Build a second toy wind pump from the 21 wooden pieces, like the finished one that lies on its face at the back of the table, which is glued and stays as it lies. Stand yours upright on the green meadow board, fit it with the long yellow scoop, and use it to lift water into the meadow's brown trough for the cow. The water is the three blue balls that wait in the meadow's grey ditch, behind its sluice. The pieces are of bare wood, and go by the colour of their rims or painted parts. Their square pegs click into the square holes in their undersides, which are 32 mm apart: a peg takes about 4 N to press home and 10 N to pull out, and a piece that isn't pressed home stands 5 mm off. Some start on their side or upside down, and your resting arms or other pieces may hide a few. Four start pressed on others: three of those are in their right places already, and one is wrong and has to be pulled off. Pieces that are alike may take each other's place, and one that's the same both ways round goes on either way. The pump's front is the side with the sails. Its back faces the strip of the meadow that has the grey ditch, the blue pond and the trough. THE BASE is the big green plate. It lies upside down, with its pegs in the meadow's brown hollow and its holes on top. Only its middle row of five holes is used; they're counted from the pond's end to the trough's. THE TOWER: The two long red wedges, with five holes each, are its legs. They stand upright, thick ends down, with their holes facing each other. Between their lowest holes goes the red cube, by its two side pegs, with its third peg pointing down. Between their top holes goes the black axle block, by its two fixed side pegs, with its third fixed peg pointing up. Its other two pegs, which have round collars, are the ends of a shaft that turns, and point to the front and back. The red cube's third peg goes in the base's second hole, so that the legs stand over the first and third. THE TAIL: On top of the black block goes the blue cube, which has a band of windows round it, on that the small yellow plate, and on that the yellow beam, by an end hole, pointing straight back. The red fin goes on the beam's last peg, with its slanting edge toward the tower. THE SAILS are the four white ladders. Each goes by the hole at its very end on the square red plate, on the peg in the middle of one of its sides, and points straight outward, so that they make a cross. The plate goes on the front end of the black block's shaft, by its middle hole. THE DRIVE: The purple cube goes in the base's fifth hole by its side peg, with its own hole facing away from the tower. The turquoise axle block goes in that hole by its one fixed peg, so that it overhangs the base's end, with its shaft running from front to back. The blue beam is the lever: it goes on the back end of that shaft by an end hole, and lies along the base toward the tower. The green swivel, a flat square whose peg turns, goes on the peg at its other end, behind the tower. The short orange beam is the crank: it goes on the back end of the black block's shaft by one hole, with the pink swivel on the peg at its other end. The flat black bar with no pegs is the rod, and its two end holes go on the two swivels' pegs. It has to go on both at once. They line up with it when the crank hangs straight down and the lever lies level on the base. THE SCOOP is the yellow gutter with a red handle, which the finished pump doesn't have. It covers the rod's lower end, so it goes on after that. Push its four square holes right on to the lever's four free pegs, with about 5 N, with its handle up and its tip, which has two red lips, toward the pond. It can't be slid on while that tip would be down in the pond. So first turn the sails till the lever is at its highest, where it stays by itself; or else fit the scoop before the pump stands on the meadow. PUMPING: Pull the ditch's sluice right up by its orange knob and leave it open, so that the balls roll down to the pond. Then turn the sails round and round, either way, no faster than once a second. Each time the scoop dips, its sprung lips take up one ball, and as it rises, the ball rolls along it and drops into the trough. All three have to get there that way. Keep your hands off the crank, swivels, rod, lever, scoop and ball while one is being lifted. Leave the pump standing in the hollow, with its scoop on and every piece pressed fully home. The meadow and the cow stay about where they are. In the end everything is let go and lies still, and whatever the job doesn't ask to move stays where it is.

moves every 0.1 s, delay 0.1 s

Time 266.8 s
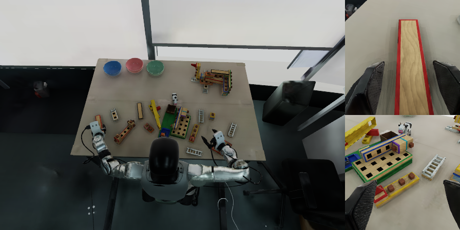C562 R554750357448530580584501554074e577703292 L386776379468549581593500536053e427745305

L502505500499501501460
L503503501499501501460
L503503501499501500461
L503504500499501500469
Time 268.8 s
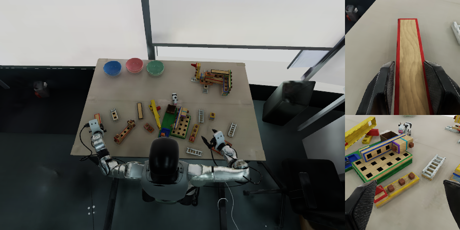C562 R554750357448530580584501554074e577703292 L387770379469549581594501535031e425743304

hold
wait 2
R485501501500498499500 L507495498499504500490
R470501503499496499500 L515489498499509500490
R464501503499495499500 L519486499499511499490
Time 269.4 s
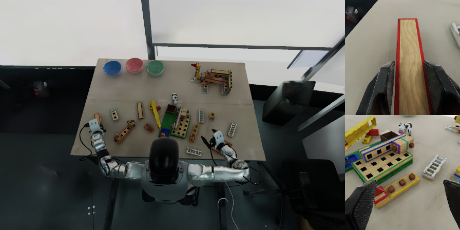C562 R550750358447530579583500556074e577704292 L388769378472550582595502532031e424743303

R463503502498494499500 L521484500499511499490
R461504502498494498500 L522485498499512499490
R461504502498494498500 L522485497499512499490
R460504501498494497500 L521485498500512498490
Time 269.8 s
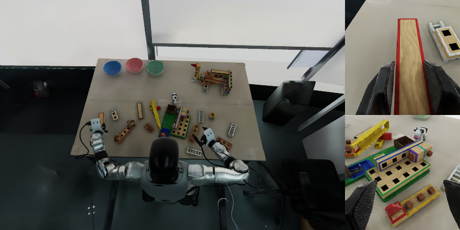C562 R536750361442531575579500561074e578710292 L395763377483552584598503518031e422740299

R460505501497494497500 L521484498499512498490
R461507500497494497500 L521485497499512499490
R462508499497494497500 L521487496499512499490
R461508499497494496500 L521488496499512499490
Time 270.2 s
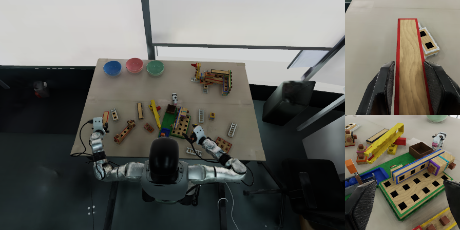C562 R522750363437532571575500566074e578719297 L402758376496553585600502503031e420737297

R462506500497495496500 L520488497499511499490
R462507500497495496500 L520489497499511499490
R462507500497495497500 L520491496499512498490
R463506500498494497500 L519492496499511498490
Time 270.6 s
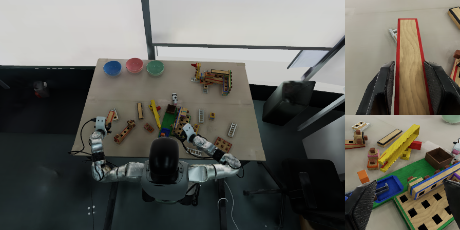C562 R507751365433534566570499571074e574728306 L409755375509554583599502488031e419734296

R463506501498495497500 L519493496499511499490
R462506502498495497500 L520493496499512499490
R463505502498495497500 L519495496499511499490
R464505503498495497500 L519496496500511499490
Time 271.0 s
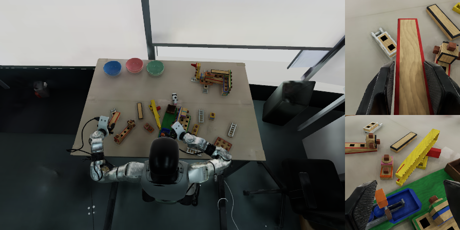C562 R493752367429537561565499576074e566734317 L416752374521556580597501474031e418732295

R463504503498495497500 L520497495499512499490
R463503503499495498500 L519498496499512499490
R463503504499495498500e467507519 L519499496499511499490
R463502505500495498500 L519501495499511499490
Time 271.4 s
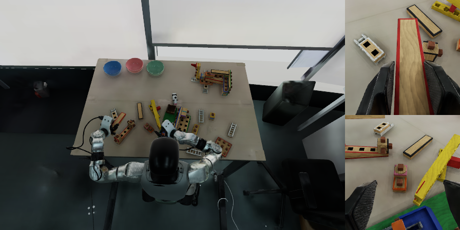C562 R479754368426540554560501580074e555736326 L423752372533556576592500460031e417730295

R465500506501495498500 L518502495499511499490
R479499505501497498500 L512502497499507499490
R481499503 L506505497499504500490
R481497502501497499500 L503507498499503500490
